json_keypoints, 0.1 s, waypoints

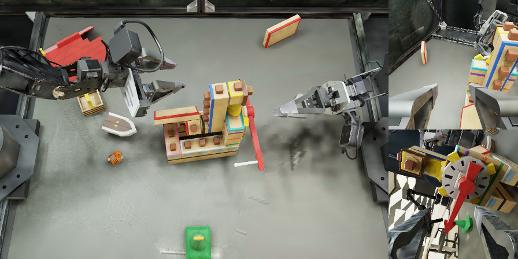R 63 -164 147, -31 95 -7, 31 4 -95, 53. L 118 53 192, 30 -89 -34, -94 -33 4, 41. Camera -267 12 839, 38 0 -92, 1 -100 0
{"right": {"points": [100.9, -277.4, 154.9, 51.7, -165.1, 181.5, 74.8, -162.4, 111.9]}, "left": {"points": [82.4, 159.6, 233.3, 89.4, 42.7, 193.2, 146.5, 62.7, 190.7]}}

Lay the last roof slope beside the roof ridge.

{"right": {"points": [104.0, -277.9, 157.3, 51.2, -166.5, 181.4, 79.2, -163.1, 112.7]}, "left": {"points": [99.4, 149.2, 226.7, 112.1, 32.9, 186.2, 167.9, 55.6, 183.4]}}
